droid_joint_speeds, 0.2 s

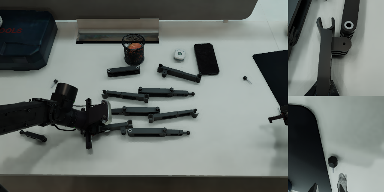R joints -24 100 63 -24 -2 143, 380 -469 46, 41 -17 -90, -18 95 -26, 19. L joints -10 100 47 -17 40 63, 307 138 22, 13 -67 -73, -98 -19 0, 11. Camera 11 -12 724, 52 4 -85, 6 -100 -1

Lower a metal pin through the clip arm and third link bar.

[0.01, 0.06, -0.02, 0.07, 0.00, 0.00, 0.79, 0.00, 0.00, 0.00, 0.00, 0.00, 0.00, 1.00]
